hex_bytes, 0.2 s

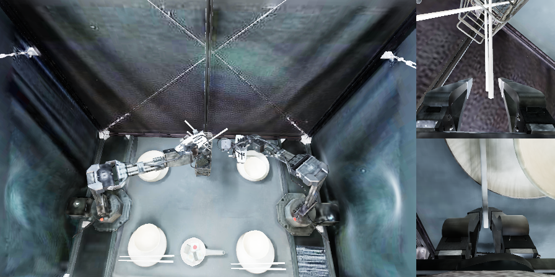R 166 1201 501, -30 95 1, -1 1 -100, 6. L -56 1018 534, 1 62 79, -83 45 -34, 39. Camera 1248, 2 89 45, 100 -2 0

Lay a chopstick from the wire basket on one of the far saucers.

8037FB80380D7FE808B4D7FD80082480B7FD80CFFF
